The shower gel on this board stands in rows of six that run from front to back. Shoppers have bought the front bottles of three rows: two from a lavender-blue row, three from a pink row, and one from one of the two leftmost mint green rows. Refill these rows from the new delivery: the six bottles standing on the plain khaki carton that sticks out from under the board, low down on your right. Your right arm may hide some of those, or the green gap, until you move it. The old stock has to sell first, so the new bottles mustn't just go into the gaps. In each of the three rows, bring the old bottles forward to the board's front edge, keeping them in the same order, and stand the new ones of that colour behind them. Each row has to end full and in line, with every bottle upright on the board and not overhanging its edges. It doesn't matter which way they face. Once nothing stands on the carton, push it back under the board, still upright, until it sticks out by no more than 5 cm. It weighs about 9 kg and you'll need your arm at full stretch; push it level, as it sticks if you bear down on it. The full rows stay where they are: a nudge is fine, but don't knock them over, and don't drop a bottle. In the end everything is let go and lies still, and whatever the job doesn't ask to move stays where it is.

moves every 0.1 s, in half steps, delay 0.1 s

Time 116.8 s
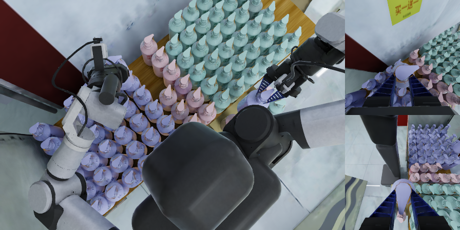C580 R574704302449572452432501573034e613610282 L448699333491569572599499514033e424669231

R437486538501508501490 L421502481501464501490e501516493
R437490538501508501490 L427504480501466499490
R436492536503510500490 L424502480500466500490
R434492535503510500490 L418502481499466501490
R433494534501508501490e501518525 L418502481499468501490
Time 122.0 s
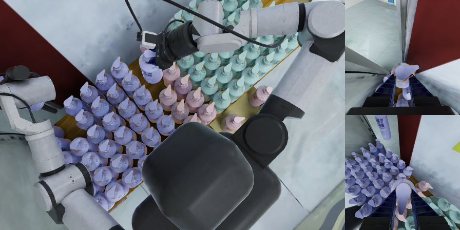C580 R478704339431572503504499600034e587630326 L358699309429566525531498595033e428669235

L518536495494502492490
L518542492491502492490
L511528491493502496490
L508516497
L501508496
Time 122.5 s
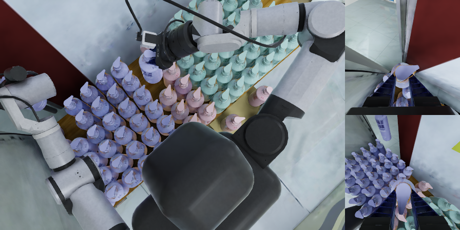C580 R478704339431572503504499600034e587630326 L360702310431568524532499595033e432673238

L495502490
L495502493
L498502496
hold
hold
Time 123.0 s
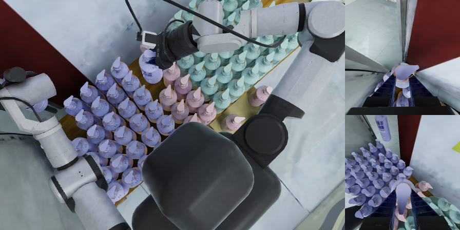C580 R478704339431572503504499600034e587630326 L360703309431569524532499595033e434674239

hold
hold
R497514500 L503514497
R496528499 L507526493
R500556494 L516546482499504499490
R504574493 L523556475500508500490
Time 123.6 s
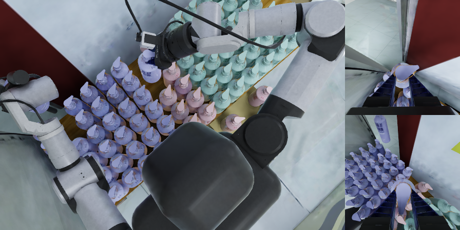C580 R477707340430571504504498600034e586632327 L361706308432569524533499595033e434678237

R504582493 L528562469500510500490
R505580494 L531558468500512500490e494560438
R505580494 L529556470501512499490e492552434
R505580494 L525556466500512500490
R505580494 L528558466500514500490
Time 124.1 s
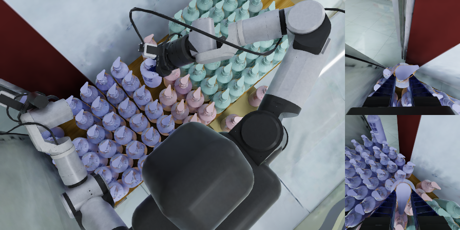C580 R477725340430571504504498600034e581639330 L367721300434569531541499591033e435693223

R505580494 L529558467500514500490
R505580494 L529558467500512500490
R505578494 L529558467500512500490
R502576494 L528558466500512500490e509528436
R502576494 L528558466500512500490e510524434
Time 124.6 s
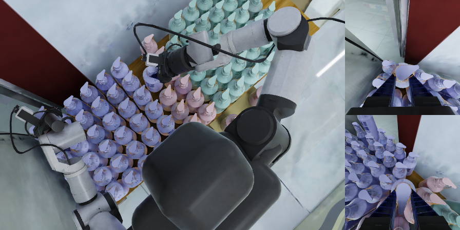C580 R477744340430572504504498600034e577650333 L375736292438569538552499585033e439705208

R504576493 L528558466500512500490
R502572494 L532558467499512499490
R502550494 L525556472499510499490
R502526494 L517550481500506500490
R500512494e490500502 L512542484500504500490
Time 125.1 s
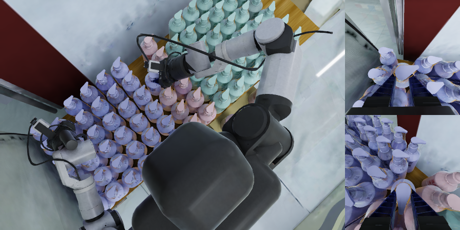C580 R478759340431572504504499600034e574661332 L381749284442569544560499580033e442710195

R500508492e489496503 L506526490
R500508492 L504522493
R500510492 L501522496
R500510492 L504526493
R502510491 L502524494
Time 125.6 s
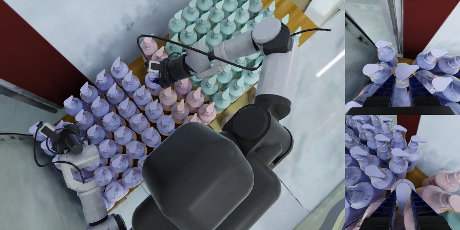C580 R478761340430572504504498600034e573661333 L383757282443569545561500579033e445711191

R501508493 L503518497
R501506493 L503514497
R501506493 L503512497
R502506491 L500508497
R502506491 L500510497
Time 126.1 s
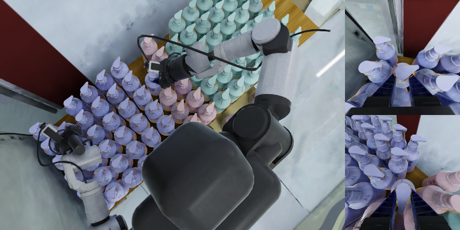C580 R478761340430572504504499600034e573662333 L383760282443569545561500579033e446712191

R501504493 L501514499
R500502494 L501514499
R501502496 L501508499
Re493494502
Re493492502
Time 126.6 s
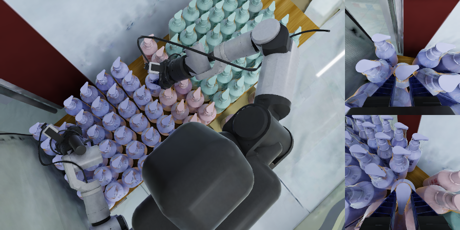C580 R478762339431572504505499600034e573662333 L383762282443569545561500579033e447712191

hold
hold
hold
hold
hold
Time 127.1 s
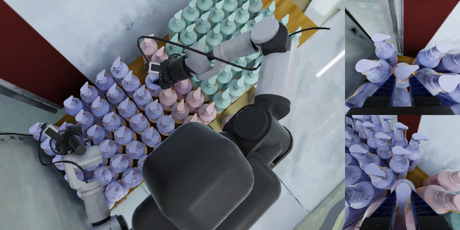C580 R478762339431572504504499600034e572661333 L384762282443569545561500579033e447712191

hold
hold
L499502499
L499504499
R500500500500500500517 L499504499500500500518
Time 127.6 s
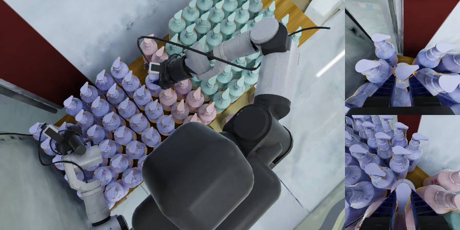C580 R478762339431572504504499600034e572661333 L383762282443569545561499579033e447712191

R500500500500500500517 L501504499500500500518
R500500500500500500514 L503504497499500499515
R509508502 L504506496
R509508502 L504508496
R506506502 L503504497
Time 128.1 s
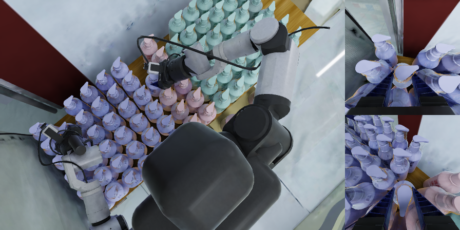C580 R477761339430571503504499600050e572661333 L383762282443568545561499579049e447712190

R503502503 L503504497
R518484500 L515486486
R535466499 L528468477
R555444498 L533440478
R568432493 L534420480
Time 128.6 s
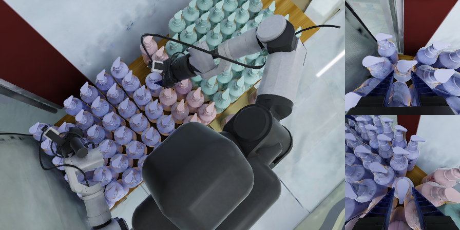C580 R483757339431572504505499600050e576656332 L387757278443569544561500579049e447713188

R565440493500494500500 L540434503503508500500
R558454492499492499500 L550460525503514500500
R561466498500490497506 L559482533500518500506
R566470498501488499506 L565490539501520501506
R571474499501488496500 L565494539501520501500
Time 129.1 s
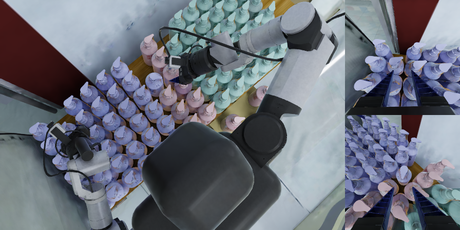C580 R499745338431573499498499600053e584637329 L399746282448569550569499572053e448713187

R571478496500488497500 L565496539500520500500
R568480496501486499500 L563494537500520500500
R571486496500488497500 L565494539500520500500
R568486493501488499500 L566496537500520500500
R570488490500488500500e513474482 L567496539501522499500
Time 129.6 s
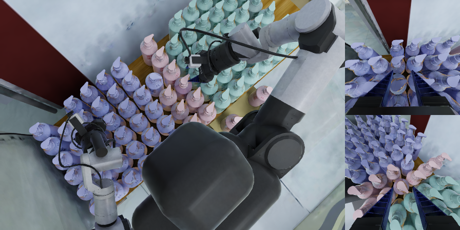C580 R516740336434574491486500599055e588626324 L413745290456569558580500561055e449713189

R567490488499490501500e505476486 L565494539501524499500
R571494486500490500500 L565492539501524501500
R568494480500492500500 L565494539501526501500
R567496479500492500500 L566494537500528500500
R565498475500492503500 L562496536500528500500
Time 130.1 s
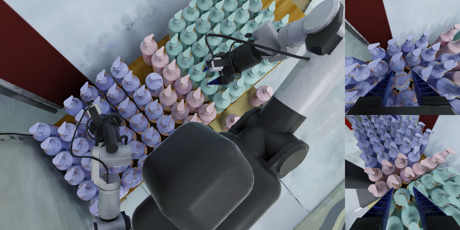C580 R535738331434574484475499597055e591621320 L432744301472569567592500539055e449713193

R566500473499494504500 L563496537500530500500
R566500471 L563498537500532500500e473484521
R563502468497498503500e503502500 L562496536500534500500e472482523
R562506464 L560496535500536500500
R566510462497498503500 L562496536501534501500
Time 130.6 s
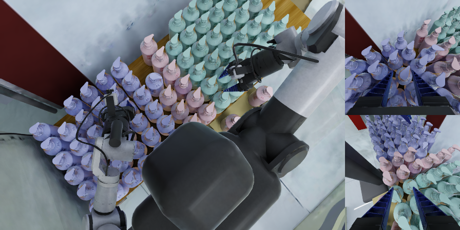C580 R552738323433571480470499595055e593620318 L449743310493569572599499510055e444710199

R561512461 L557498535500534503500
R561514461 L562498536500534500500
R557518460499502501500 L559498539500534500500
R557524460 L560504538500534500500
R553534461499504499500 L549518541500534500500
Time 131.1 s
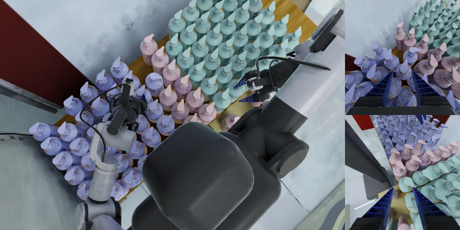C580 R567741314431570479469499595055e598625317 L466743320517568571597500478055e441706209

R547542465 L541532544500532500500
R541550466500504497500 L525538541499526501500
R537556471 L521538537497522500500e499472550
R530560476500504497500 L507524522497510500500
R527564481 L498510506
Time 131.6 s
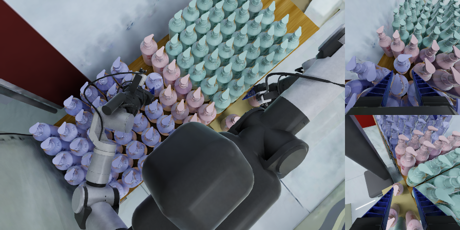C580 R578754305432571480472500596055e607636312 L475750330534568565589499454055e440700220

R520564483501504499500
R519566485
R511538491
R510534495 Le489490501
R511540494500502500500 Le487490502
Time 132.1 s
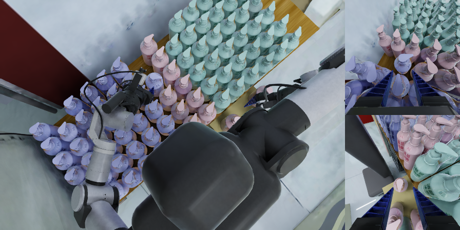C580 R582768301433572482474500597055e614649306 L475751330534569564589499454055e440699221

R509540490
R504524496
R503518497
R503520497
R504520496
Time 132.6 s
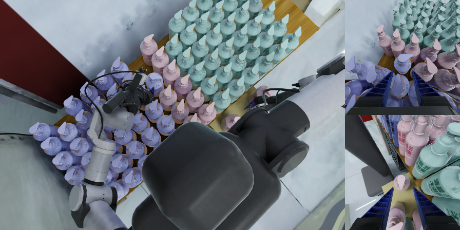C580 R585775299433572483475500597055e616657303 L475751330534569564589500454055e439698222

R503516497
R500512497
R500510497 Le489490501
R500512497500502500500 Le489490501
R500512497e493512507
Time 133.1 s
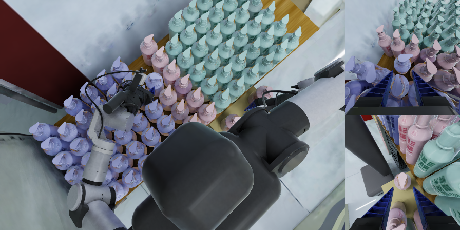C580 R586779298433572483475500597055e616661302 L475751330534569564589499454055e438697222

R500512497e492512509
R501506496
hold
hold
hold
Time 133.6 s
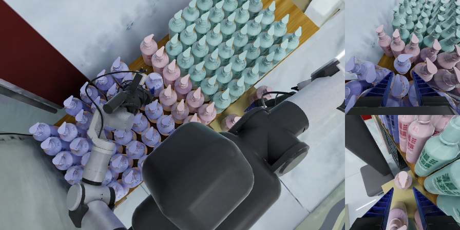C580 R586781298433572483476500597055e615663302 L475751330534569564589500454055e438697222

hold
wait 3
R486516498 L506514514
R474530496 L514526529
R467538492 L519536533
R470536492 L515536532
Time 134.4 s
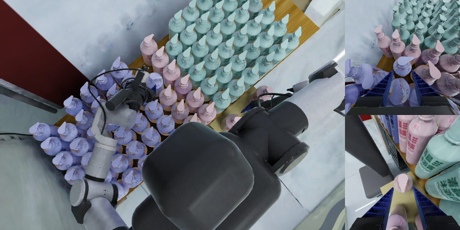C580 R582785297432572483476500597055e615666302 L477754334534568565589500454055e440697225

R476526494 L510530522
R481520497 L508524518
R486518495 L507522517e507486522
R487514497 L506518514e503484521
R491512498e489510509 L501516511
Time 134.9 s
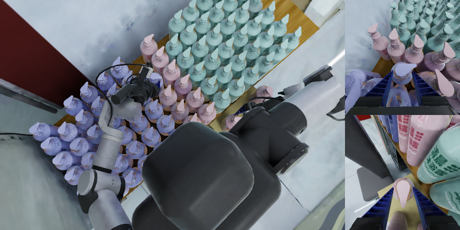C580 R577790296432572483476500597055e614671301 L480759339535568565589499454055e446696232

R493510499e489510509 L505512510
R497506497 L503508505
R500504500500500500460 L500504500501500501460
R501502499500500500460 L500502500501500501460e493494502
R500500497500500500460 L501502499500500500460e493492502
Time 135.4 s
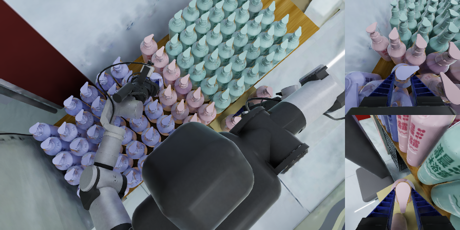C580 R575793295432572483476500597038e612673302 L481762341534568565589500454037e447695234

R500500500500500500466 L500502497500502500467
R500500500500500500466 L499502499500500500467
R501500499500500500466 L499502499499500499467
R501490499 L500492500
R500480500 L500482500
